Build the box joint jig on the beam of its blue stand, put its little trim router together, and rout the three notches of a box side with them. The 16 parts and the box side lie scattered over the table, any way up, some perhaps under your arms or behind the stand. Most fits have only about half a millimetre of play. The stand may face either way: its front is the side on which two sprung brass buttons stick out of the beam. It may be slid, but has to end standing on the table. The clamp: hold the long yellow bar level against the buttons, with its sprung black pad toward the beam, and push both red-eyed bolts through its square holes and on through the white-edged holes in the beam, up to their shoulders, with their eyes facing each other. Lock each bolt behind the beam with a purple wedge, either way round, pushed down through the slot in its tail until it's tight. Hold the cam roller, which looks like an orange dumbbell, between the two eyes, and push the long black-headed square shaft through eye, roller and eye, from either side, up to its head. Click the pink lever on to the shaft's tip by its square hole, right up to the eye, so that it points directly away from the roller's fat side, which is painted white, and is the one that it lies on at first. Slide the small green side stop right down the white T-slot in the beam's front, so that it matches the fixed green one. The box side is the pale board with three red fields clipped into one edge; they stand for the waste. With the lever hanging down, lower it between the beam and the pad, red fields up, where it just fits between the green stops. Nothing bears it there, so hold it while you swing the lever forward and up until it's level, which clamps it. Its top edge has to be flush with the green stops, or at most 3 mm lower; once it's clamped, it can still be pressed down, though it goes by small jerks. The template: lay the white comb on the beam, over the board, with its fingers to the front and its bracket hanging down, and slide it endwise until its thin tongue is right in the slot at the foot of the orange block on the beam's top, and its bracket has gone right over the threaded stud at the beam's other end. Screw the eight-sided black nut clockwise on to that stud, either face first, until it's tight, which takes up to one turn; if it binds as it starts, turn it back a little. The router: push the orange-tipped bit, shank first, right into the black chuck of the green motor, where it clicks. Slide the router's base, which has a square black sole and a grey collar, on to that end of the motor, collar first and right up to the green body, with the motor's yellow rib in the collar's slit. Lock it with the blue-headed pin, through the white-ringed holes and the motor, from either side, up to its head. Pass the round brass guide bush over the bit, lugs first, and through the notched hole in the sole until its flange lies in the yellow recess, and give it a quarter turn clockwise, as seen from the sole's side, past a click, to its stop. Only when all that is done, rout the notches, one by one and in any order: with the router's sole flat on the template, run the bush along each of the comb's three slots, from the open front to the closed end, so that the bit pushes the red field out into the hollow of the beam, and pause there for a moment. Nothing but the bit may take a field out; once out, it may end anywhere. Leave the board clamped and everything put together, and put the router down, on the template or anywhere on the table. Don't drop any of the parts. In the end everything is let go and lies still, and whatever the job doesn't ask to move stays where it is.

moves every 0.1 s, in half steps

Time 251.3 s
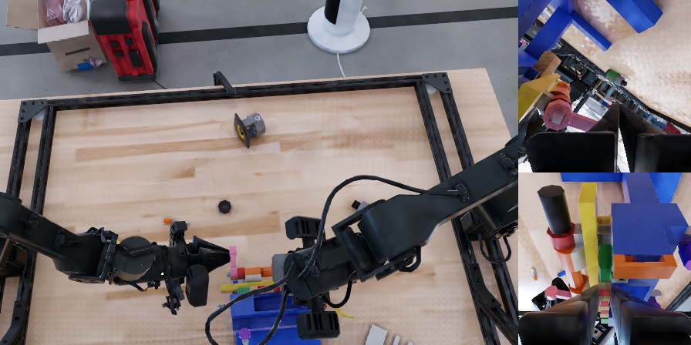C564 R506691293450587496508500400010 L486705310592534519464557574000

L501478506
L502484504
L502490502
L502494500
hold
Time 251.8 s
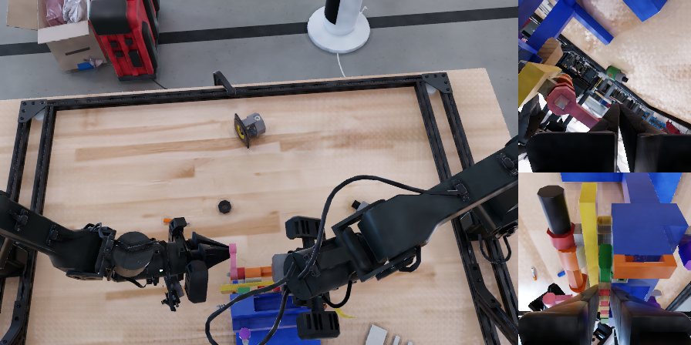C564 R506691293450587496508500400010 L486702311592533519464557573000

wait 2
L502500500
hold
L500496500
L500492502
L500494500
hold
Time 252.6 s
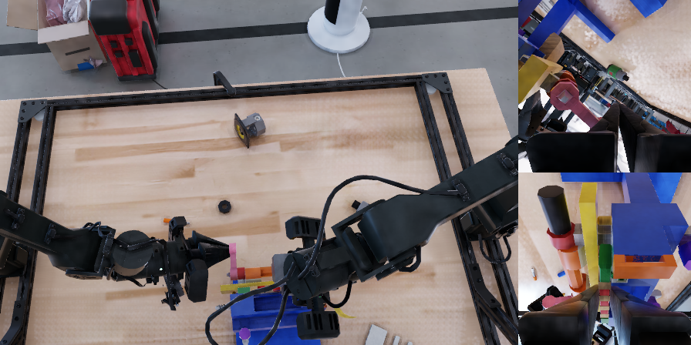C564 R506691293450587496508500400010 L486701312592533519464558573000

hold
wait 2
R500500500500500500519 L484508501500500498540
R500500500500500500519 L466516499502500498540
R500500500500500500515 L450526476494498503540
L441530457487496507531
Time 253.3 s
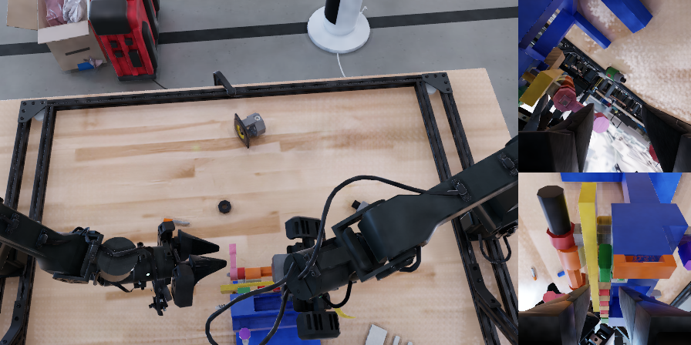C564 R506691293450587496509500400027 L479704308592534519464559572048

R508484501 L434528420477494512517
R518470500 L430524398471492514507
R539456493500496498500 L423512389471490512500
R555452485502490498500 L414502396473488506500
R585472465504474494500 L451478393472486500500
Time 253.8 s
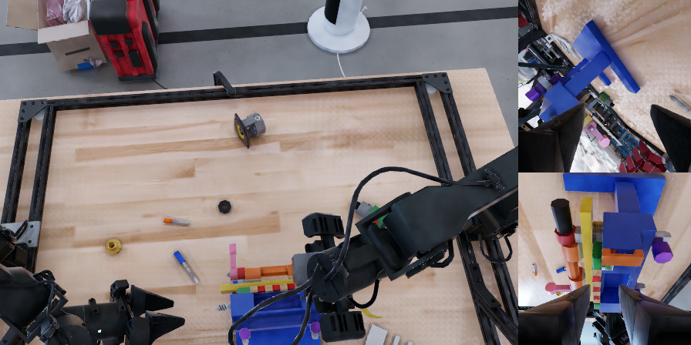C564 R513683291451587495512501401027 L462707286588544517454569557059

R607494447507462491500 L489460389466482497500
R609530441511448487500 L548456402464480497500
R601554440511440485500 L583466417466482501500
R595574446511432485500 L615480443470484503500
R592580452511432485500 L624488456472486504500
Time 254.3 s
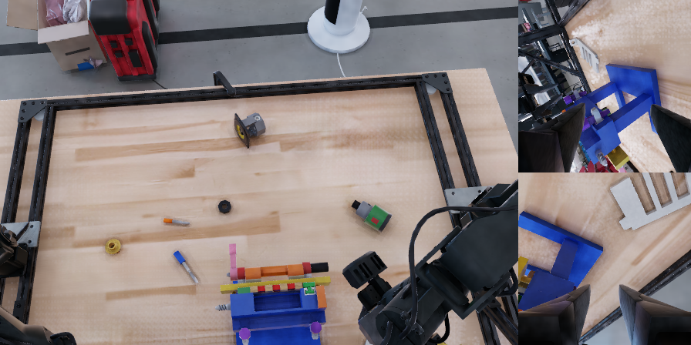C564 R539691277467593483555504416027 L474699263585549517448581527059

R594584460509432485500 L632498477474486502500
R593584466507430487500 L634500487474486502500
R574582476505444488500 L633508499472486502500
R554574482503460492500 L632512511472486502500
R525560490502482496500 L613516520478488502500
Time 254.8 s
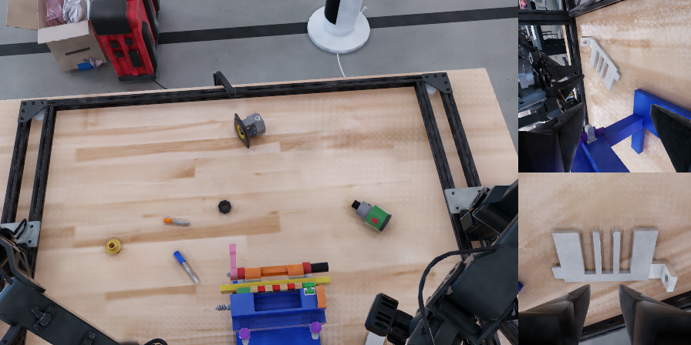C564 R559713269489597477590500456027 L511701261582555516445583498059

R507548491 L594514522482490500500
R498524496 L567512518486494499500
R500510500 L549510516488496499500
L524506506494498501500
L506504502
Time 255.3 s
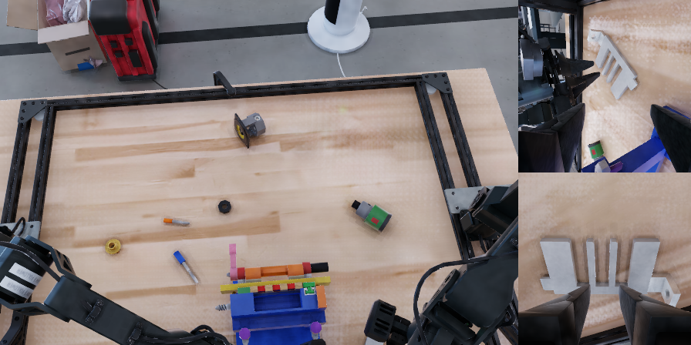C564 R560717269490597477591500458027 L524703265581557514445582487059

hold
hold
hold
L500504500
hold
hold
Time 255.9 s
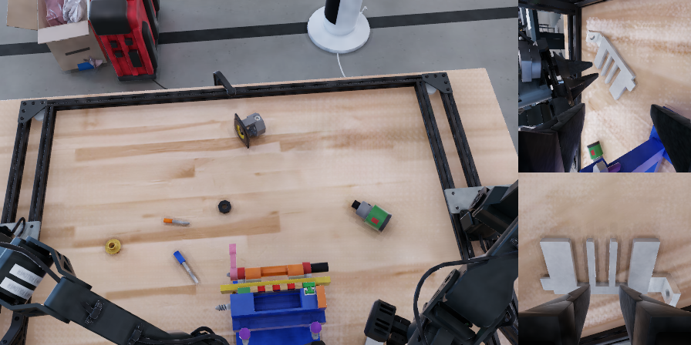C564 R560717269490597477591500458027 L524703264581557514444582488059

hold
hold
R498508498500500500513
R496518498500500500513
R496534496500500500508
R497544494
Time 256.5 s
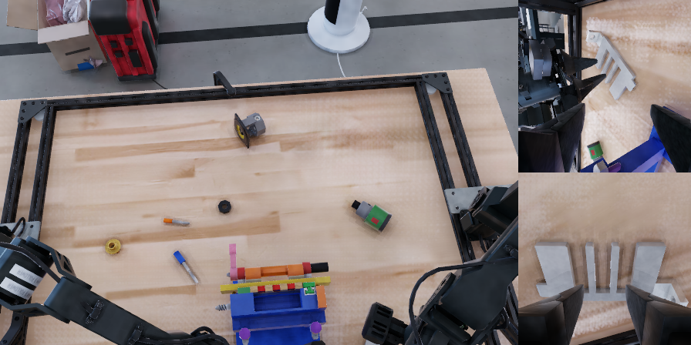C564 R559721268489597476591500458039 L524703264581557514444582488059

R497540494
R497530494
R500516498
R502506500
hold
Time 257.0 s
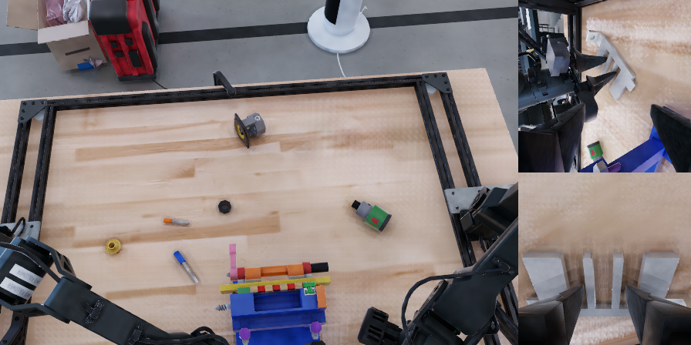C564 R559727267489597476590500457040 L524703264581557514444582488059

hold
hold
hold
hold
hold
R500502502500500500460
R500500500500500500460
R500500500500500500470
R500502500500500500469
R500500502500500500469
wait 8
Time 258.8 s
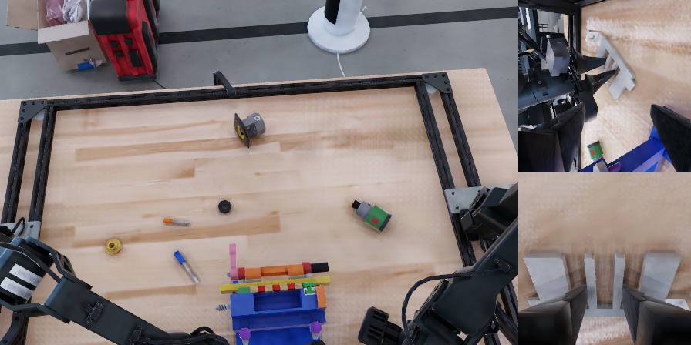C564 R559727267489597476590500457031 L524703264581557514444582488060

R500482498 L490484501498500500487
R500464498 L482468500496500500487
R499436494 L468446503496500500492
R501416492498498504490 L456434502494500501500
R509390491493494507490 L437414509490500501500
